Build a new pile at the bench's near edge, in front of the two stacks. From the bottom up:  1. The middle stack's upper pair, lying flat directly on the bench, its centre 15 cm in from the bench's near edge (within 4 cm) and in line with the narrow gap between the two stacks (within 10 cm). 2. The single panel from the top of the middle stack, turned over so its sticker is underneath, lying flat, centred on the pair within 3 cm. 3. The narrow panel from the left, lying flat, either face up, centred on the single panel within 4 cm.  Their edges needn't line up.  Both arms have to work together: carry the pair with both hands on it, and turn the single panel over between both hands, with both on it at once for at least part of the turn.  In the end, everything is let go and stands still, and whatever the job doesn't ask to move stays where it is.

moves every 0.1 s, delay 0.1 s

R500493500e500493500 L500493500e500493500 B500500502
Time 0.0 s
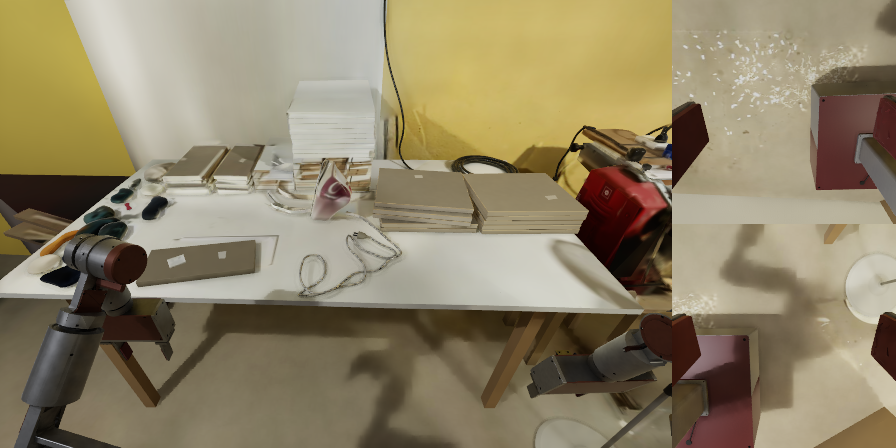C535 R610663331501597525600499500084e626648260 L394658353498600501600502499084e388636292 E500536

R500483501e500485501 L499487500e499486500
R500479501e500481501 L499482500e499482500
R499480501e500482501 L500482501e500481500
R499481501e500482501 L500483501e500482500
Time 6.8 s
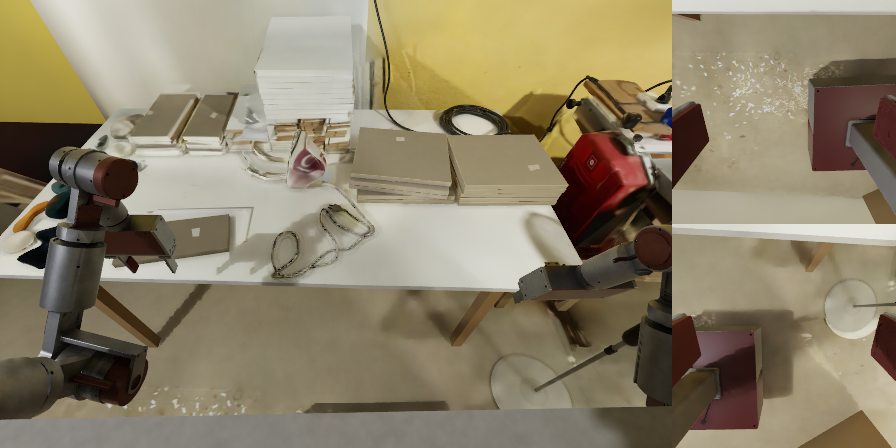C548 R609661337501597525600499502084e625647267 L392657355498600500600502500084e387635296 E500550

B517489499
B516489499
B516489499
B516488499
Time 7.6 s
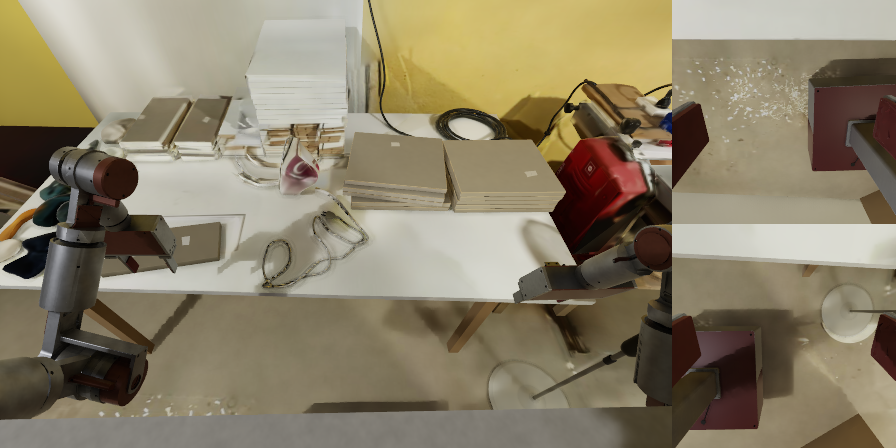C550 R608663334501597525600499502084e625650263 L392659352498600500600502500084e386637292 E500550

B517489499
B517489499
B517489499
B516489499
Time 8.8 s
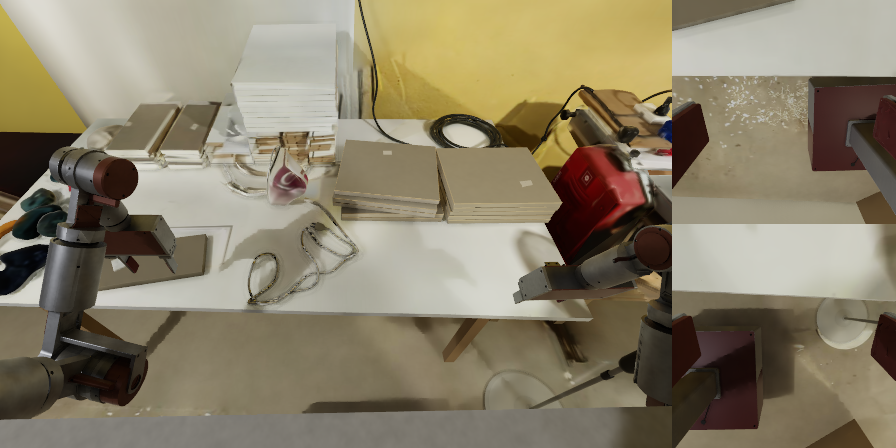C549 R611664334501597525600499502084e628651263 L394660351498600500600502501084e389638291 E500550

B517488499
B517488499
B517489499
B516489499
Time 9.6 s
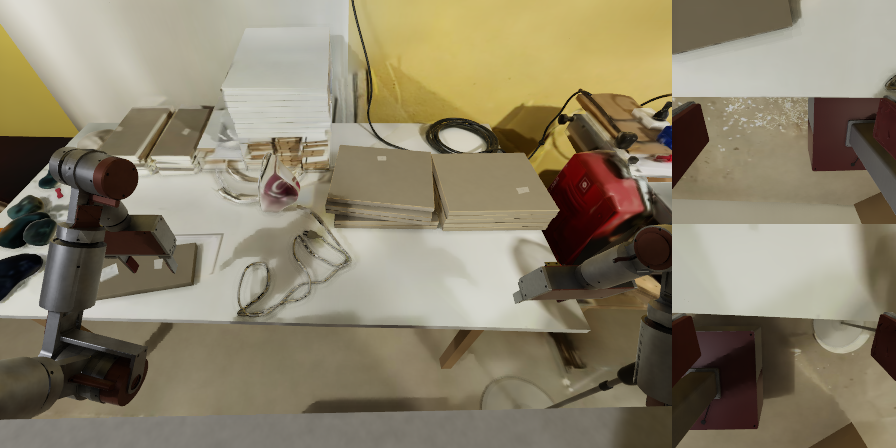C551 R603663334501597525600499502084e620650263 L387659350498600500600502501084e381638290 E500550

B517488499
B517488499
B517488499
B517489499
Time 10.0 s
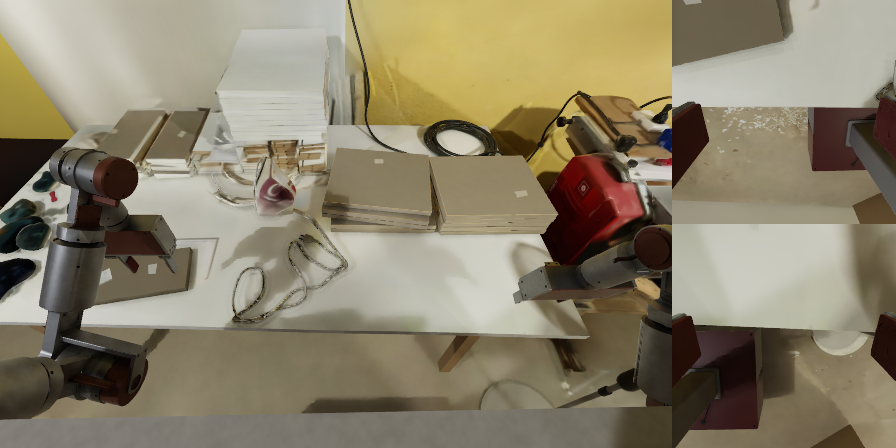C549 R608661336501597525600499502084e625647266 L392656353498600500600502501084e386635294 E500550

B517489500
B517489499
B516489499
B516488500
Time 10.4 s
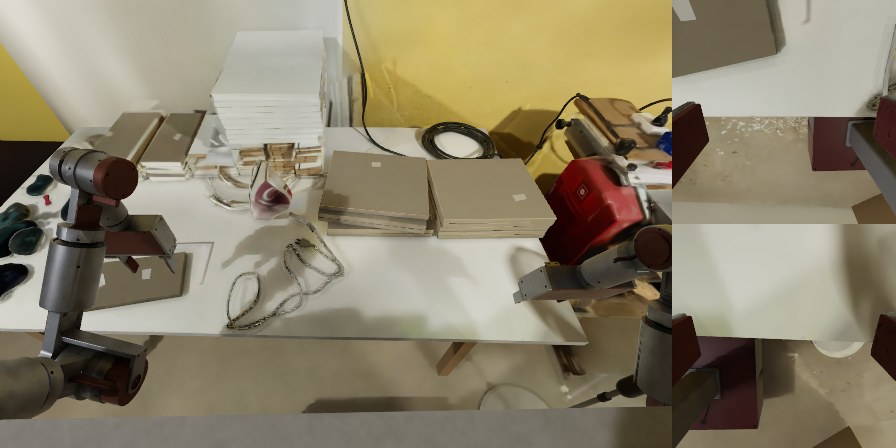C549 R606666337501597525600499502084e623652266 L390662355498600500600502500084e384640295 E500550

B516488499
B517488499
B517489499
B517489499
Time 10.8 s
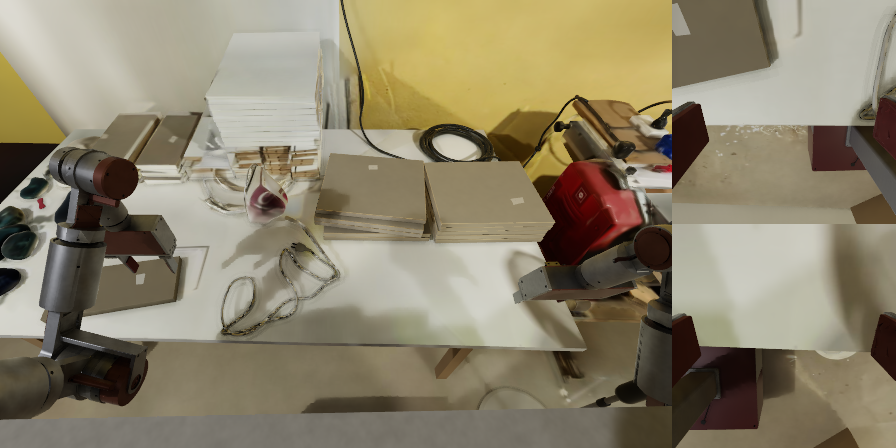C550 R605665329501597525600499501084e621652258 L389661349498600500600502499084e383639289 E500550

B517489499
B517489500
B517489500
B517489499
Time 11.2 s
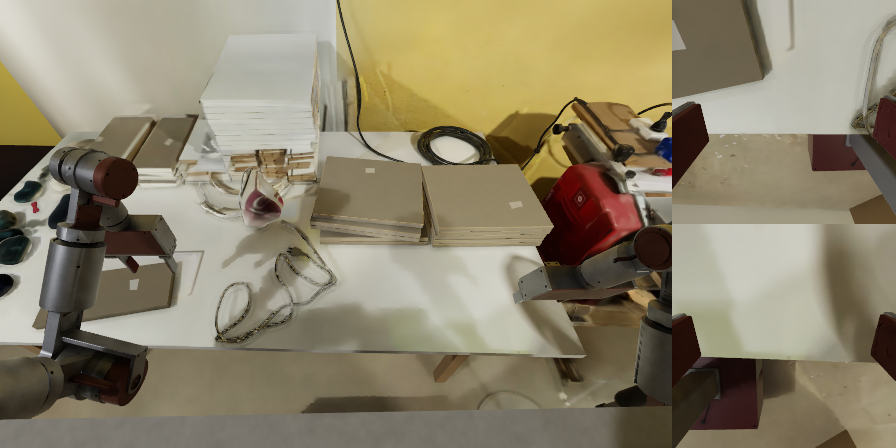C551 R610666332501597525600499502084e627652261 L394661350498600500600502500084e389640290 E500550

B517488499
B516488499
B516488499
B516489499
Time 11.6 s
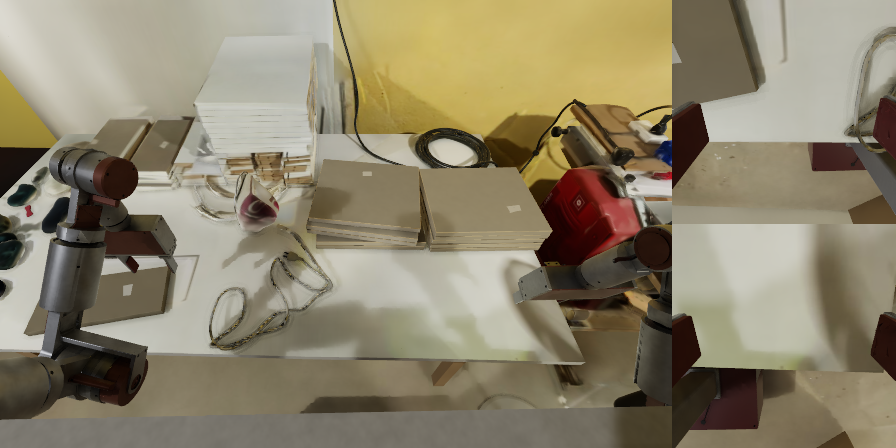C549 R609662334501597525600499502084e626649264 L392658352498600500600502500084e387637292 E500550

B517489499
B517489500
B517489499
B517488499
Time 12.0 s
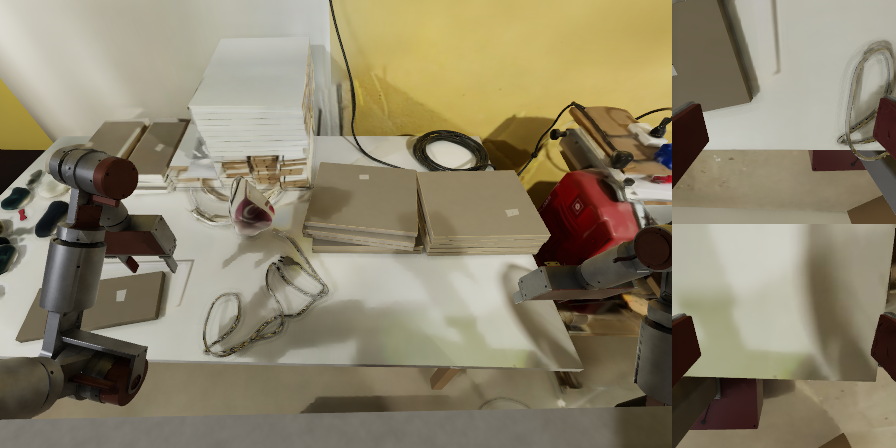C549 R608662337501597525600499501084e625649266 L392658355498600500600502500084e386637295 E500550

B517488499
B517488499
B517489499
B517489500
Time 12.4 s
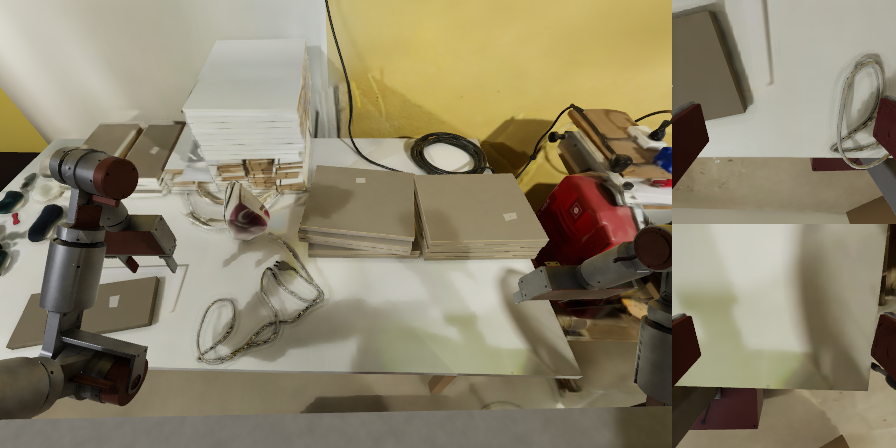C550 R610664333501597525600499502084e627651263 L393660350498600500600502501084e388638290 E500550

B516489499
B516489499
B516489500
B517489499
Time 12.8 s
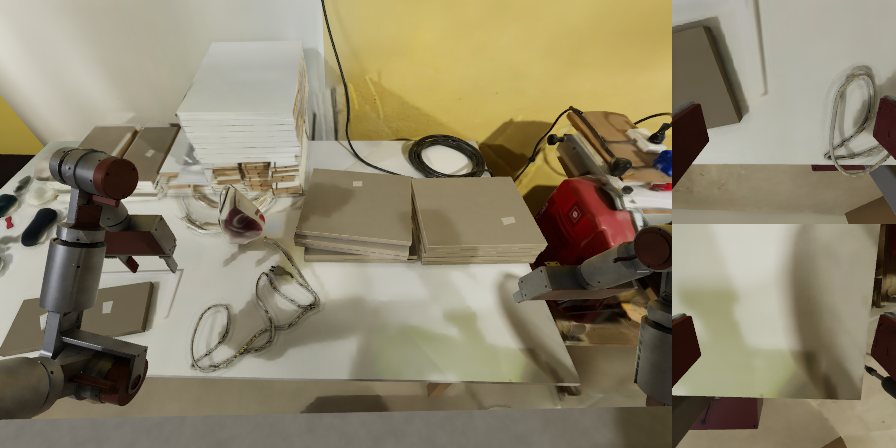C550 R607662331501597525600499501084e623649261 L390658350498600500600502500084e385636290 E500550

B517489499
B517488499
B517488499
B517488499
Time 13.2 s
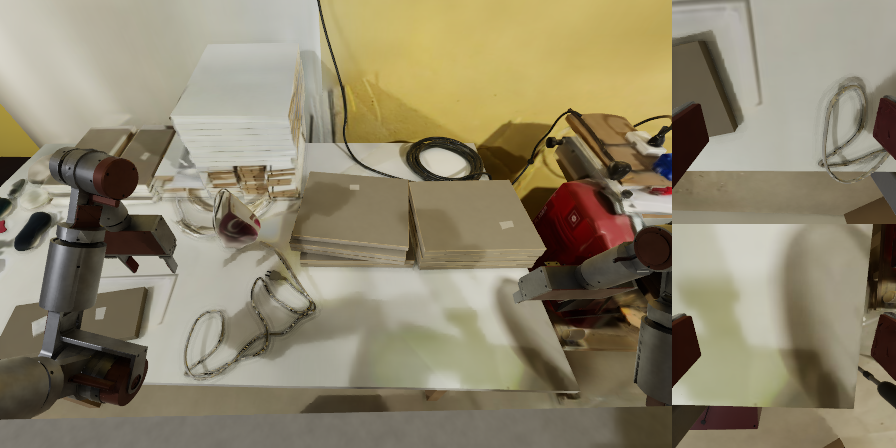C550 R608662335501597525600499502084e625649264 L392658352498600500600502501084e387636292 E500550

B517489499
B517489500
B517489500
B516489499
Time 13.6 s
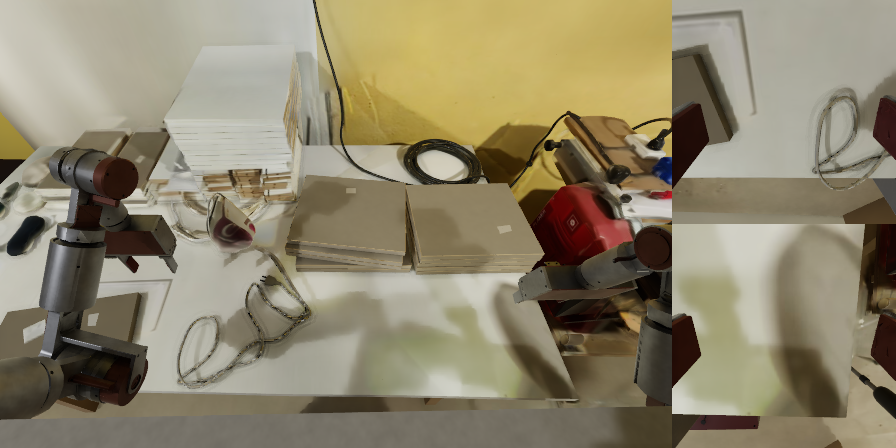C549 R602663336501597525600499501084e619649266 L386659354498600500600502500084e380637295 E500550

B516488499
B516488499
B517488499
B517489499
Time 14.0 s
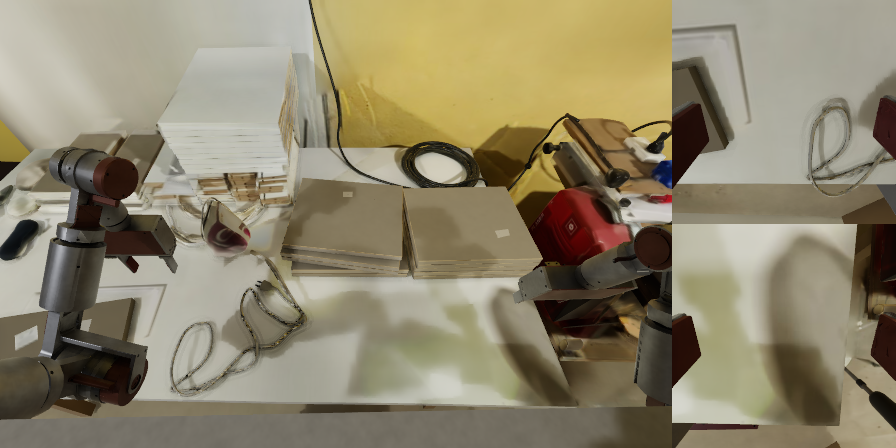C550 R610664332501597525600499501084e627650262 L394659351498600500600502500084e388638291 E500550

B517489500
B517489500
B517489499
B517489499
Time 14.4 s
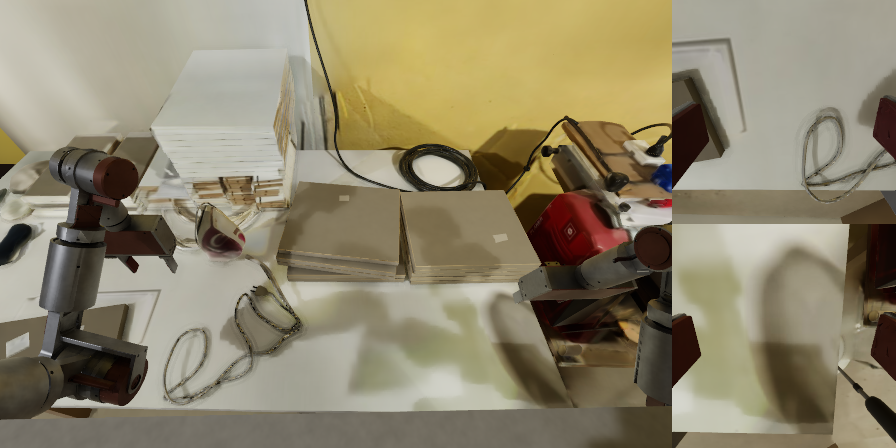C549 R607662335501597525600499502084e624649264 L391658352498600500600502501084e386636292 E500550

B517489499
B517488499
B517488499
B516488500
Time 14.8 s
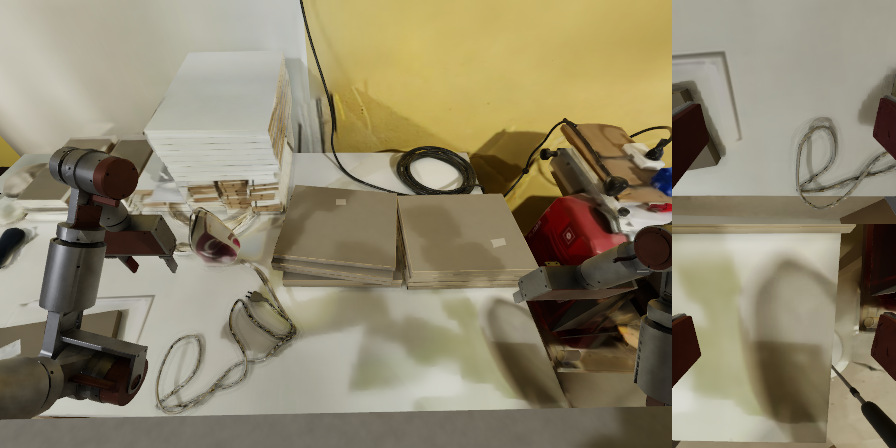C549 R611662336500597525600499503084e629649266 L394658350498600500600502502084e390636290 E500550

B516489500
B516489499
B512492499
B509494500
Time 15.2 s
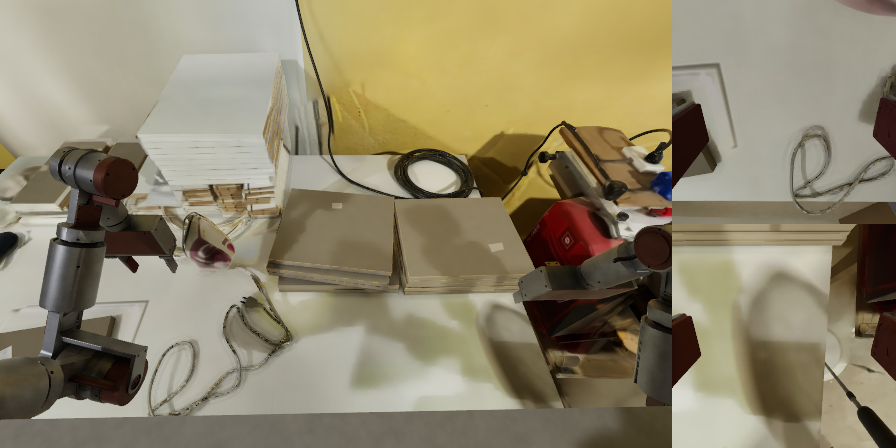C549 R608663333501597525600499501084e624650263 L392659352498600500600502500084e386637292 E500550

B505496500
hold
hold
hold
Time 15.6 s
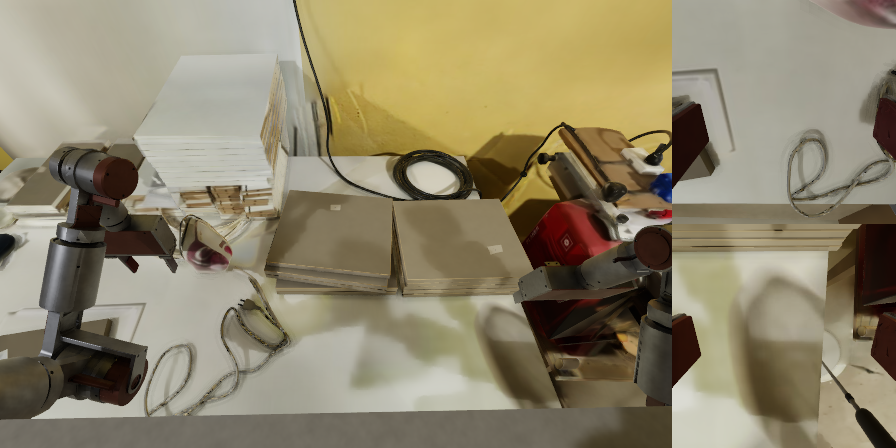C549 R608663333501597525600499501084e624650263 L392659352498600500600502500084e386637292 E500550

hold
R496498503 L507498500
R493497506500500501500 L513496500501500499500
R485495512500500503500 L525491501502500497500
R479493517499501503500 L534488501502500495500
R472491524499501504500 L547485501503501494500
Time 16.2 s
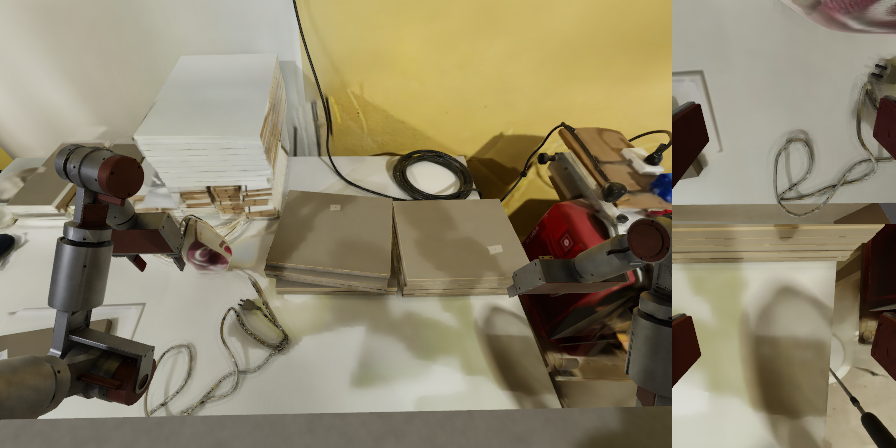C549 R604662337499597525600501500084e621649267 L399657352501600502600499500084e391637293 E500550

R466489529500500505500e481491533 L556482501504501493500
R463488531500500506500e479489534 L561480502504501493500
R462487532499500506500 L563479502504501493500e531493507
R461487533499500506500 L564479502505501492500e527493506
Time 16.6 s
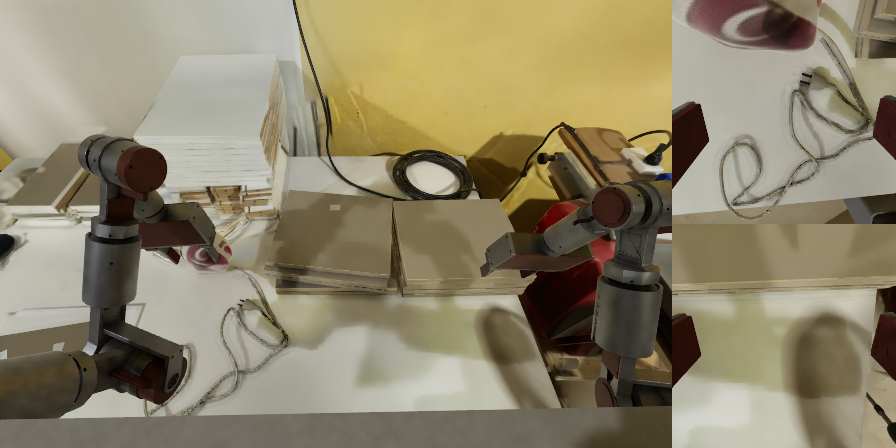C550 R591658349492597524600509500084e614646281 L424650353510599507599489500084e408636296 E500550

R461487533499500506500 L564479502505502492500
R460487533499500506500 L559481508504502493500
R459487534499500506500 L553483513503502493500e512487511
R458486535500501506500 L541488525502503493500e495485518
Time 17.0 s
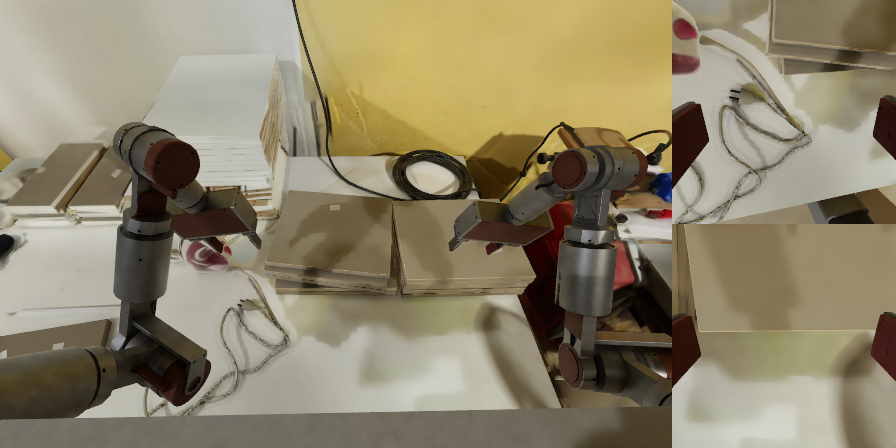C550 R575653363483596522598517499084e602640293 L449641356522597514598479497084e419632299 E500550

R457486536500501506500 L530492535502504494500
R455486537499500507500 L519497547501504495500
R454485537499500507500 L511500556501504495500e478471529
R455485536499500507500 L506501560501504495500e473465532
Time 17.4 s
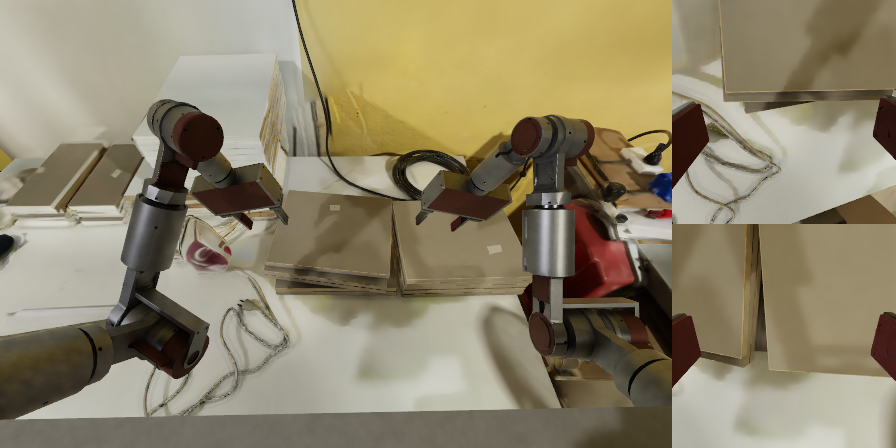C550 R556648378475595521596526498084e590631304 L461640373531594514595470491084e417624307 E500550

R456485536499500507500 L501502561500505496500
R464487530499500505500 L501501552500504496500
R470489525500500504500 L501499543500502497500
R479492517500501503500 L501500529500502498500e491472516
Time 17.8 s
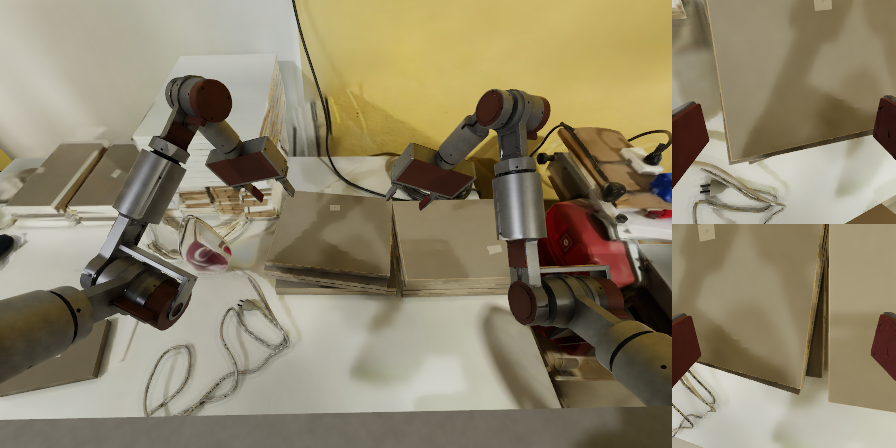C550 R540644391467592519594534497084e581621312 L462641396537592512592465485084e410610318 E500550

R486494511 L500499519e490478512
R493497505 L498499509
R498498501 L500498502
hold
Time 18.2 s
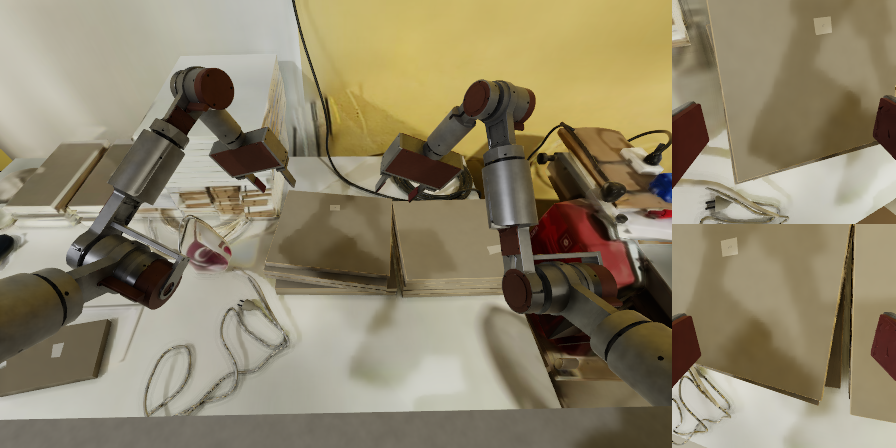C550 R535642395465592519593536496084e578617314 L462642402539591511592463484084e408603323 E500550

hold
R498508501 L500507501
R497516501 L501515501
R494531500499501497500 L502530502500500502500
R492544500499501494500 L502543502500500503500
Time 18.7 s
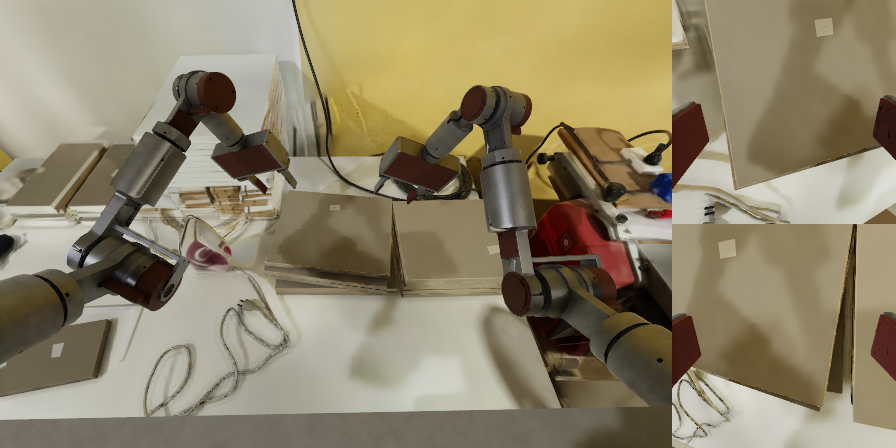C550 R534646396466592520593536496084e578618313 L463645403538592512592464483084e408604322 E500550

R490549499499501494500 L503547502500500503500e498508496
R490548499499502495500 L503547502500500503500e499505497
R493536500499501496500 L501535501
R495523500 L501522501500500502500
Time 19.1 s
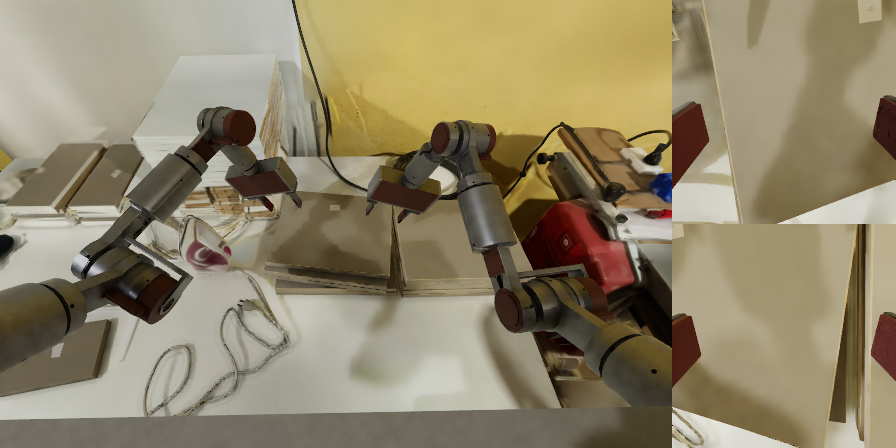C550 R530666396474595519596528493084e575622309 L464664404535593512593468483084e408607321 E500550

R498510500 L501510501
R499502499 L501502500
hold
hold
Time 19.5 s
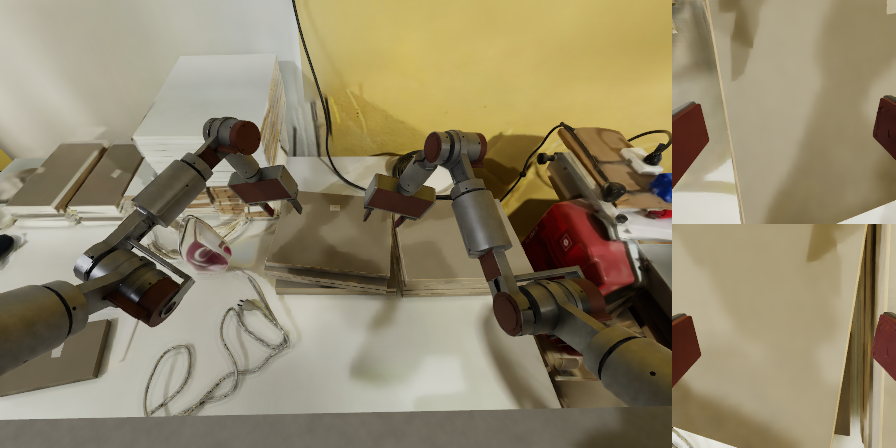C550 R530670396475595519596527493084e575623308 L463669405533594512594469484084e409608320 E500550

R500504500500501499500 L500503500
R499508500 L501507499
R498513500 L501513499
R498517500500500499500 L501517499
R499517500 L502517500e497499501
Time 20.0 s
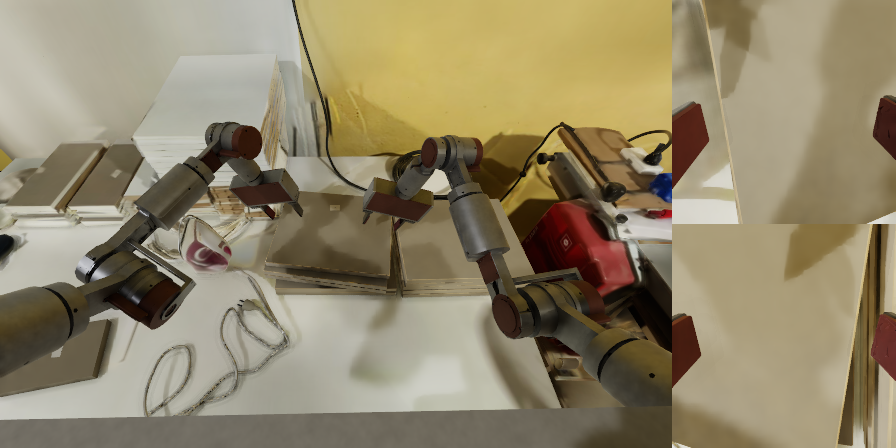C550 R529674396476595520596526492084e575624307 L464672405533594512594469483084e409609320 E500550

R500515500 L502516500e496498502
R498512500 L501512500500501500495
R497509500e505500502 L502508499500501500495
R500500500 L500500500500500500493 B500500500
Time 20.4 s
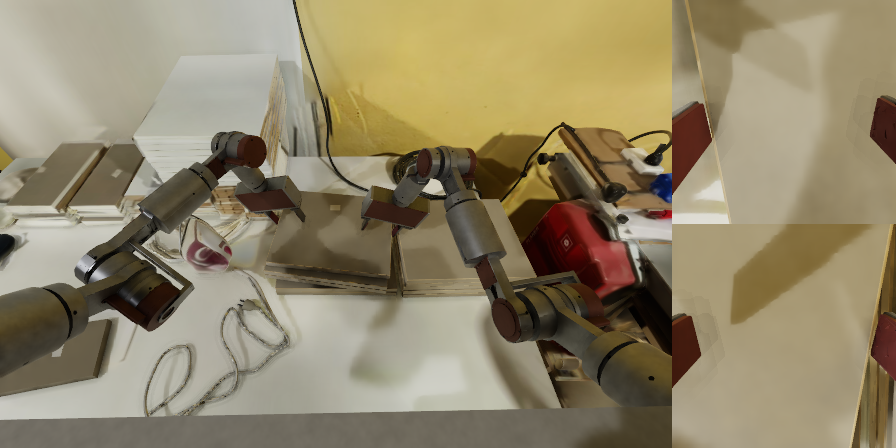C550 R528680396477595519596525492084e575625306 L465677405533593512593469483080e409609320 E500550

R500500500 L500500500500500500493
L499500498
L499497500
L498494500
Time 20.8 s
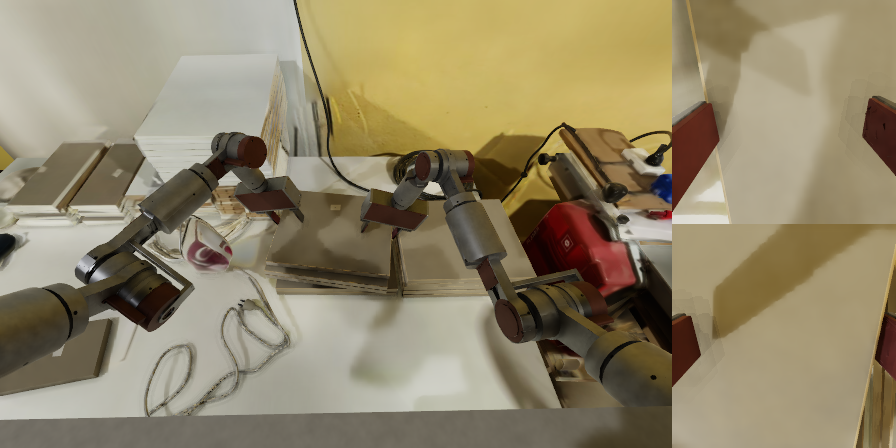C550 R528681396477595519597525493085e576625307 L465677405533594512593469482073e409609320 E500550

L498495500
L499498500
hold
hold
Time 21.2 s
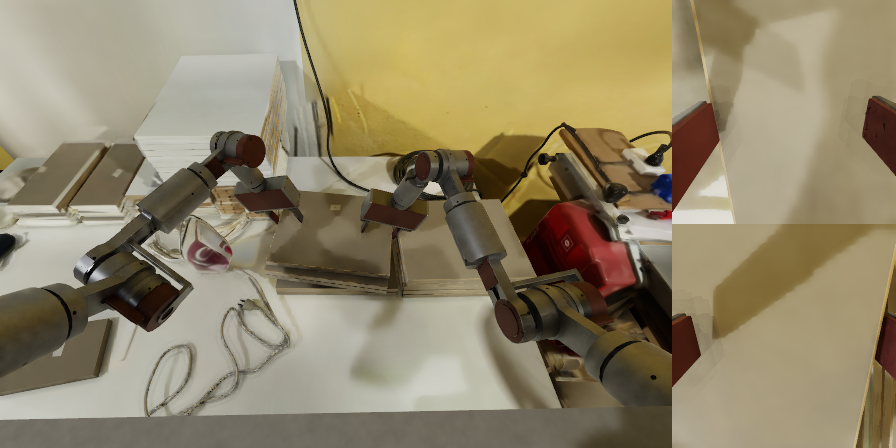C550 R528681396477595519597525492085e576625307 L465677404533594512593469482073e408609320 E500550

L501499500500500500495
L501498501500500500495
L501499501500500500513
L502501501500500500514
L502504501500500500505
